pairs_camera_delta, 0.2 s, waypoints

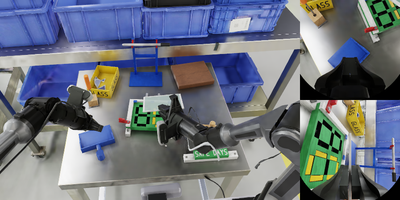R 40 32 839, -52 -34 79, -10 -89 -45, 4. L -193 74 780, 23 23 95, 90 32 -30, 0. Camera 736, -2 -67 -75

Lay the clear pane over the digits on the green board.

R: position x=-45 y=+15 z=-39 rotation rx=+4.6 ry=-1.5 rz=+2.1 grip=-4 | L: position x=+0 y=-1 z=+0 rotation rx=+0.1 ry=+0.1 rz=+0.2
